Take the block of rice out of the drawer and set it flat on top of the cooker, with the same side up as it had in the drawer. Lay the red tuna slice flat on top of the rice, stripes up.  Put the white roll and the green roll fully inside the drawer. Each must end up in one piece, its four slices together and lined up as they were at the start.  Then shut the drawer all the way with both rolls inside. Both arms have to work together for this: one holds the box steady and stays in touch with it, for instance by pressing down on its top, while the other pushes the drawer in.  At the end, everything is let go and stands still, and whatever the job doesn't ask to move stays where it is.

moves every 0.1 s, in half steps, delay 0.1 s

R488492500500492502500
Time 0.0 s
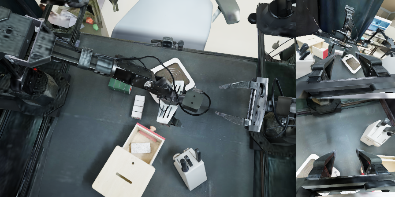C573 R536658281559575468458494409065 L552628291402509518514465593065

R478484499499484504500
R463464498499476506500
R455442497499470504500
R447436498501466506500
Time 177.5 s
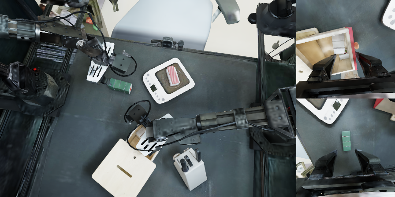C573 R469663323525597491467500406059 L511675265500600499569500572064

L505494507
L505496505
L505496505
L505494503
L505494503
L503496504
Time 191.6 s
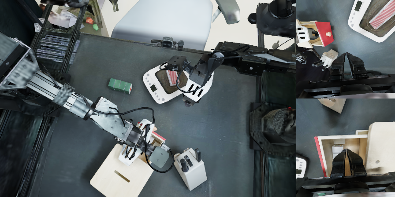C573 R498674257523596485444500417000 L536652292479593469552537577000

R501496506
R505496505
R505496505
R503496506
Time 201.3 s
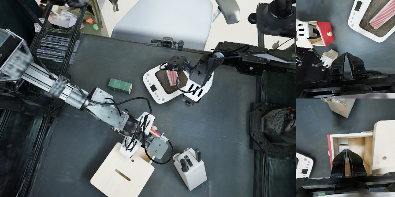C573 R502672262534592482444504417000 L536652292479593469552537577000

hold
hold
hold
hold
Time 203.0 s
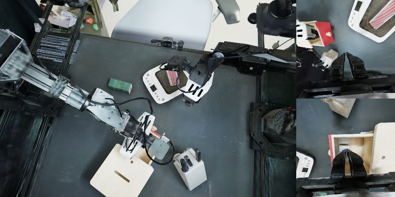C573 R502671261531593483445503416000 L536652292479593469552537577000

R488502475501502506500
R489506479499500506500
R491506483
R494508489
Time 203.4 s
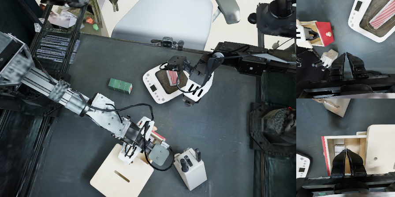C573 R500671258527595483445501416000 L536652292479593469552537577000

R497512492
R497514494
R499512496
R498512500
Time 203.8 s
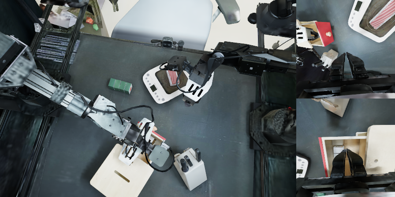C573 R500673257527595483445501416000 L536652292479593469552537577000

R501508504
R503506506
R501502506
R503500506
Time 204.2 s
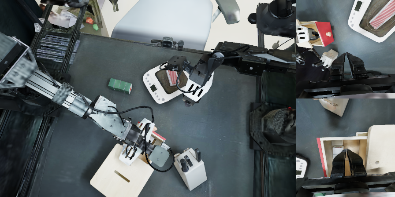C573 R500674257526595483445500416000 L536652292479593469552537577000

R503500504
R501500506
R501502506
R501500506
R501502504
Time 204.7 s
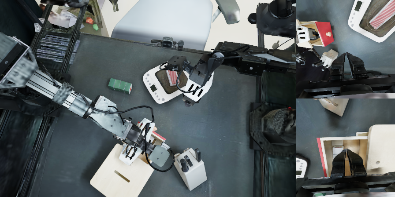C573 R500674257526595483445500417000 L536652292479593469552537577000

hold
hold
hold
hold
R498502502
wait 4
R496486501
R492470499
R490442502
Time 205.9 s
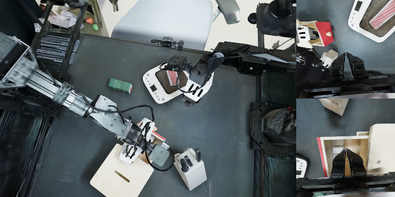C573 R499674257526595483445500417000 L536652292479593469552537577000

R488420504
R489408508499500496514
R489400510497500496505
R491400509
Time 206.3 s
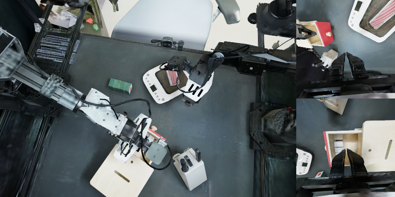C573 R496664259524596484444500417005 L536652292479593469552537577000

R484414527497496496504
R474430542499496496509
R468444553499494496506
R461462563500494498513
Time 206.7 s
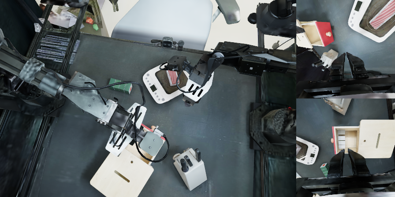C573 R493651265525595484447500415010 L536652292479593469552537577000

R458476567500494500513
R456482569500492500507
R470490545
R470490545500496500512
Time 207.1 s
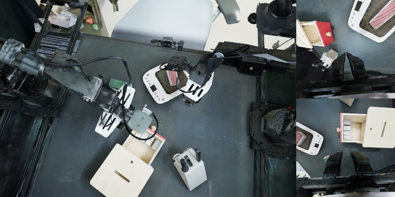C573 R486647277526595486451500413022 L536652292479593469552537577000

R466494554500496502512
R462492567500492502507
R473496547500494502500
R475506548500494500510
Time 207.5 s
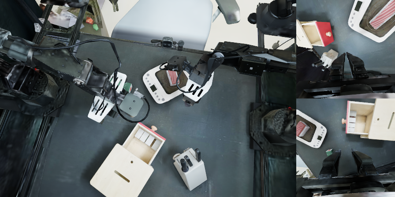C573 R480646287526596487454500411034 L536652292479593469552537577000

R474516555500496502510
R472520571500492502506
R481514547500494502500
R485522545498494500507 L489498492506500499514
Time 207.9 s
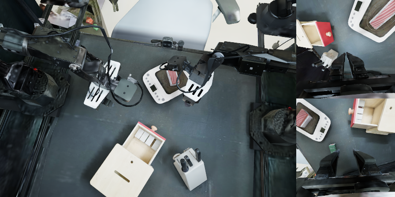C573 R476648298525596488457500410044 L536652292479593469552537577000

R485532549498494500507 L477496483510500498507
R484540565500490502500 L466494477514498498500
R489528546500494502500 L474496486510498500500
R489530544500494502506 L462492479516500500505
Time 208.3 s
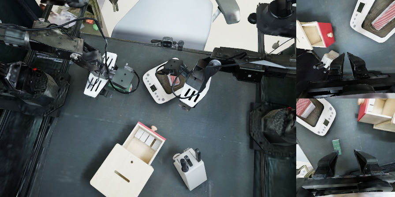C573 R473653307525596489461500408050 L533651289481595474553532579004

R487536550500494502506 L449490473522502499506
R485542561500492502500 L439486459526498498500
R488538554498492502500 L434486453528496498507
R490536542498494502500 L433488456530498497507
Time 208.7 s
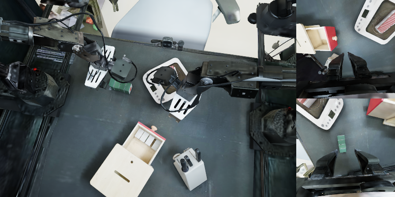C573 R471658317526596491464501407056 L525650283482597486554522581011

R491532536 L433488458530498499500
R493524519 L435496455528498500500
R497514507 L435504455528498500500
R499510496 L437508455528500500500
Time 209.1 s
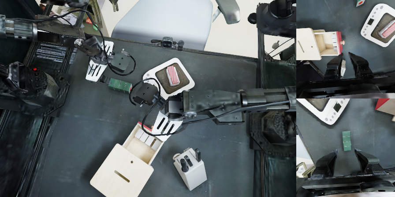C573 R470662323526596491466501406056 L514649275484599502554507584016

R499510494 L438514455529500502500
R499508496 L440522454527498502500
R499508496 L450520463523498503500
R499506496 L462528475519498503500
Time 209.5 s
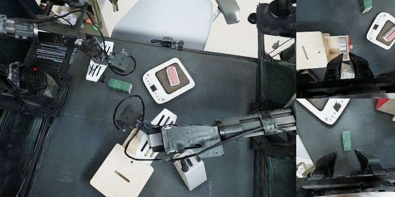C573 R469662323526596491466500406056 L504654266484597517554494584016

R499506496 L470538488517500504500
L478542499515500504500
L485538506511500504500
L491530507509500505500
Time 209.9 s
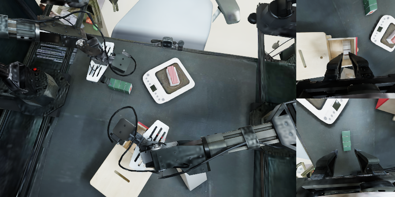C573 R469663323525596491466500406056 L500661264484595525554487583016

L497528509506500501500
L501526508
L503520506
L503512506
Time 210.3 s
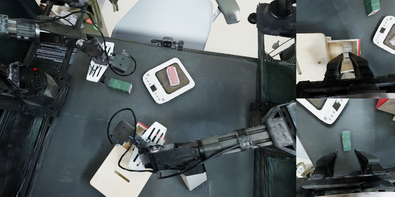C573 R469663323525596491466500406056 L499666264483595527553486583016

L503512506504500501500
L501514506
L503518506506500499500
L503514506
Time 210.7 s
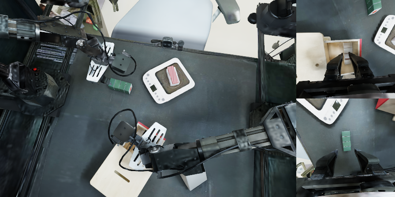C573 R469663323525596491466500406056 L499668264482594528554485583016

L503510506
L503502504
L503500504
L503500504
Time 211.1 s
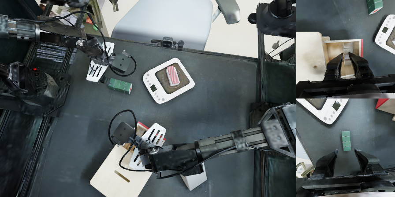C573 R469663323525596491466500406056 L499670265483594529553484583016

L503500504
L503500504
L503498504
hold
hold
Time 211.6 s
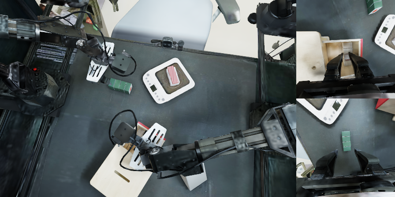C573 R469663323525596491466500406056 L499670265483594530553483583016

L498496500
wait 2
L500496500
hold
L500496500
L500496500
L498496502
L496500501
L494504501
L492508501
L492510501
L492512501
L494514501
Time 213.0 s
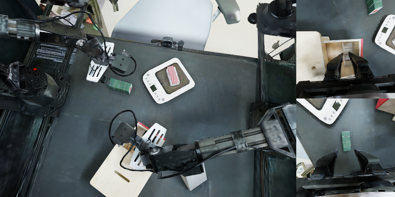C573 R469663323525596491466500406056 L499671265483594530553483583016

L494514501
L496518501
L496516501
L496514503
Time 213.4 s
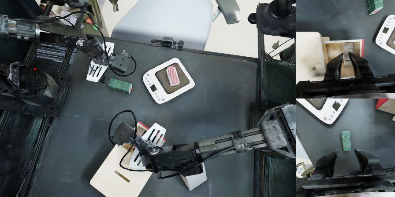C573 R469663323525596491466500406056 L498671265482594530553484583016

L498514502
L498512502
L498512502
L498510502
L496504501
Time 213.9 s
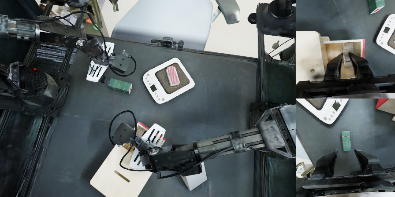C573 R469663323525596491466500406056 L499673265483594530553483583016

hold
hold
hold
hold
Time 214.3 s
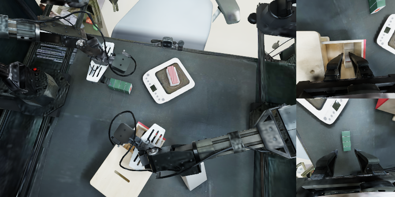C573 R469663323525596491466500406056 L498673265483594530553483583016

hold
L500500500
L500502498496500501500
L499504496
L502504498496500503500
L502504502
L505502503
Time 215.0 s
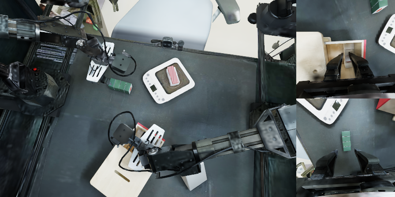C573 R469663323525596491466500406056 L497673264481594529553485583016

L509502505
L509502505
L509502503
L506498501
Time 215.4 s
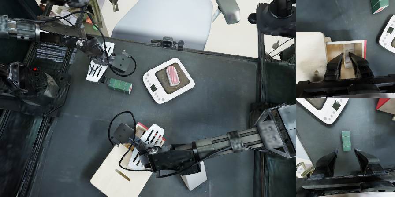C573 R469663323525596491466500406056 L497674264481594528553485583016

L502496500
L502496498
hold
hold
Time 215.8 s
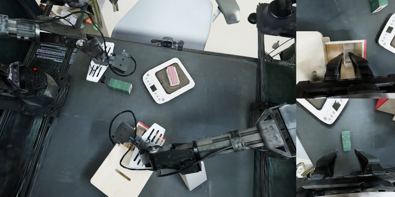C573 R469663323525596491466500406056 L498674265482594528553485583016

hold
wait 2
L504502497
L504502497
L506500497
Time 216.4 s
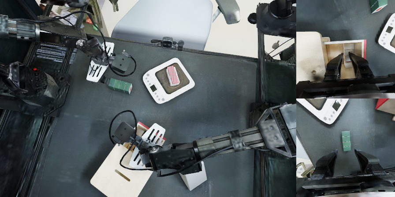C573 R469663323525596491466500406056 L498673265481594528554486583016

L505500495
L505498493
L505500491
L503498491
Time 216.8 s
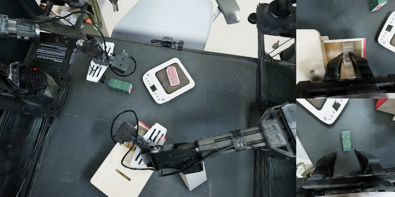C573 R469663323525596491466500406056 L500674265482594528554485583016

L501500492
L501500492
L499500492
L499500492
L499500494
L499500492
L499500494
hold
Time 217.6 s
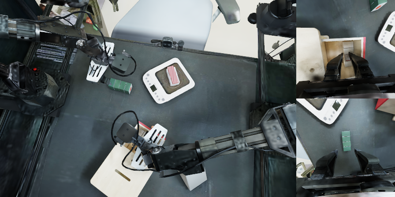C573 R469663323525596491466500406056 L500674264482594529554485583016

hold
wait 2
L500500500
L504502499498500498500
L506502497
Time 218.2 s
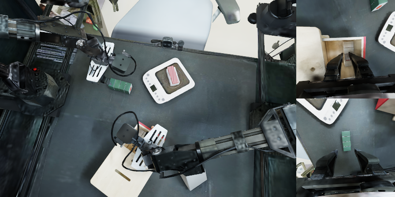C573 R469663323525596491466500406056 L500674264482594528554485583016

L506500497497500496500
hold
hold
hold
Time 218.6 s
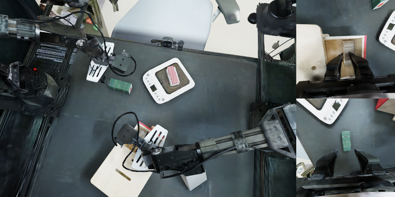C573 R469663323525596491466500406056 L500674263483595527553486583016

hold
hold
hold
hold
hold
L496498503
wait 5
L502500500498500498500
L502500500497500496500
L504500497495502495500
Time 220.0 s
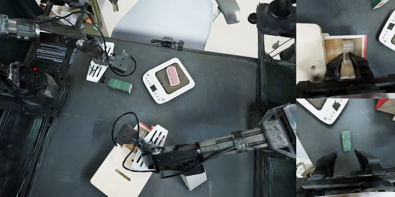C573 R469663323525596491466500406056 L501674263483595527553486584016

L506504499497502492500
L506508499497502494500
L504508501
L501508504
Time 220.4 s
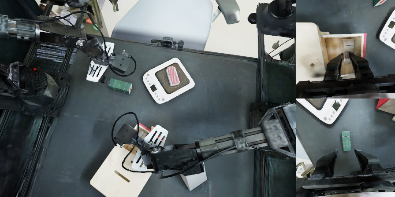C573 R469663323525596491466500406056 L501673262486596524553486584016

L500508502
L500508502
L501508504
L501508504
L501506504
L501504504
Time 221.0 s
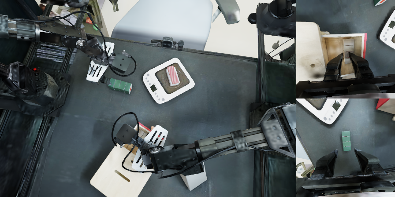C573 R469663323525596491466500406056 L502673262486596524553486584016

L501504504
hold
hold
hold
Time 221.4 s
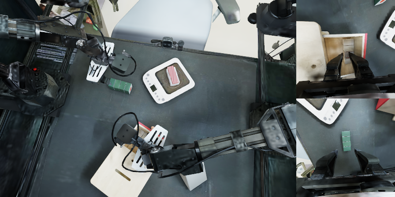C573 R469663323525596491466500406056 L502674262486596524553486584016

hold
L498490500
L496482501498500498500
L490466500493496497500
L486456500490492498500
L480444501485484496500
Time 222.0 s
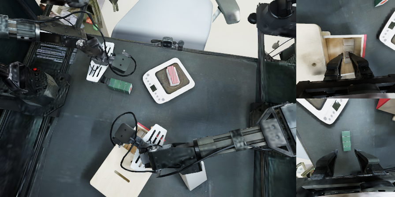C573 R469663323525596491466500406056 L501671262488597522551487585016

L476434500481474495500
L478436501483466494500
L483446505485462494500
L484456504489460496500
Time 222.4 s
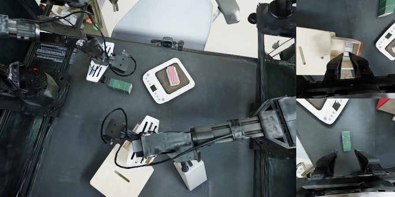C573 R469663323525596491466500406056 L497663263489599511535494594016

L486466504491458497500
L488472502495458497500
L488476502497458496500
L488480502499458496500
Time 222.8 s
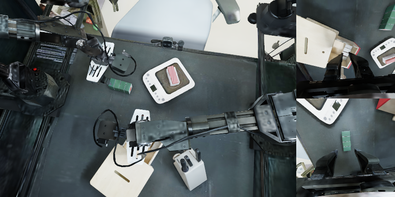C573 R469663323525596491466500406056 L495658265491600504509497600016

L488482502500456498500
L490484502500456498500
L488484502500456498500
L490486502500458498500
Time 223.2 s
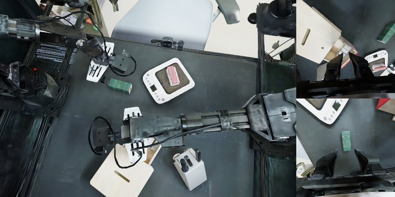C573 R469663323525596491466500406056 L493657267493600502481496598016

L490486503502458498500
L490486502502458498500
L488486502502456498500
L488486502502456498500
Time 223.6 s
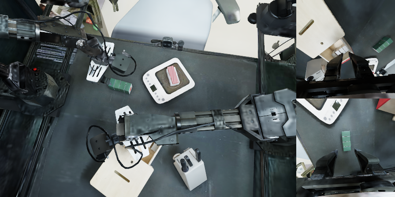C573 R469663323525596491466500406056 L492657268496600502455496589016

L490488503502456498500
L490486503502458500500
L490486503502458500500
L490488502500458498500
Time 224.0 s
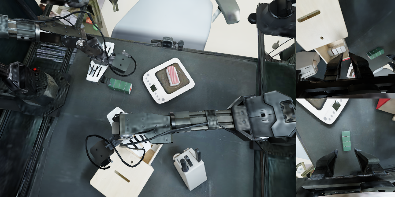C573 R469663323525596491466500406056 L490657270497600503432496574016

L490490502500458498500
L494502501499470496500
L496512501497480496500
L500524498497488494500
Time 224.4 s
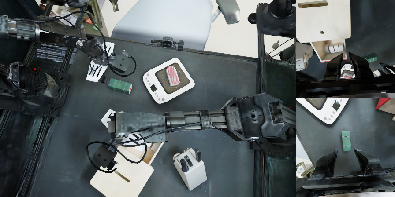C573 R469663323525596491466500406056 L488659271500600503418498557016

L499528496495494497500
L499516494
L501516494498498498500
L505518493497498496500
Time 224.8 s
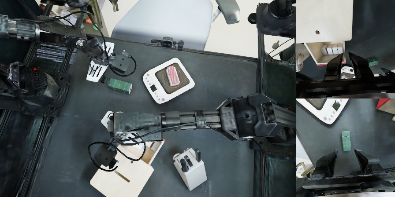C573 R469663323525596491466500406056 L487664272501600502416500554016

L506522497
L503510495
L503508495497498496500
L505510495
